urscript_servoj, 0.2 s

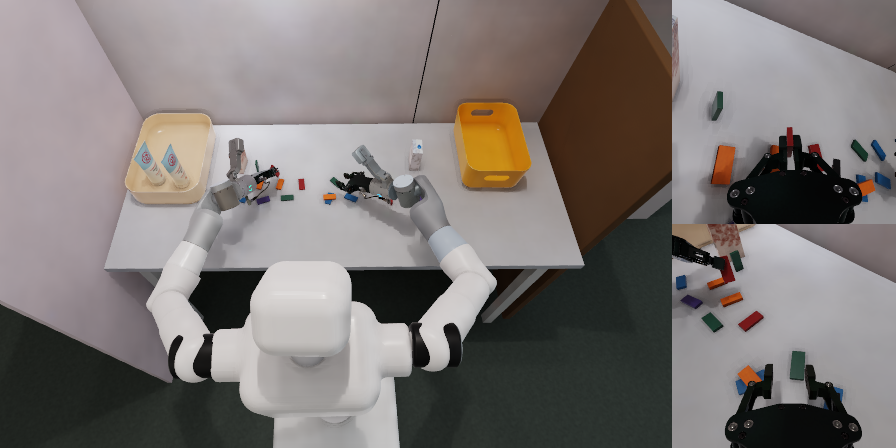R joints 49 33 -56 -69 47 24 26, 619 -91 69, 56 68 -48, 75 -66 -7, 35. L joints -43 33 41 -74 -88 35 19, 666 150 73, 74 -41 -53, -12 -86 50, 6. Camera -193 -46 1184, 50 -1 -87, -3 -100 -1
servoj([0.8615, 0.5743, -0.9808, -1.1997, 0.8273, 0.4126, 0.4601]) # right
rq_move(126) # right
servoj([-0.7484, 0.5733, 0.7145, -1.2856, -1.5291, 0.6110, 0.3325]) # left
rq_move(232) # left

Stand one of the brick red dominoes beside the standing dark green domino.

servoj([0.8408, 0.5895, -0.9592, -1.2696, 0.8479, 0.5165, 0.3267]) # right
servoj([-0.7558, 0.5754, 0.7647, -1.3264, -1.4286, 0.5700, 0.4209]) # left
rq_move(255) # left
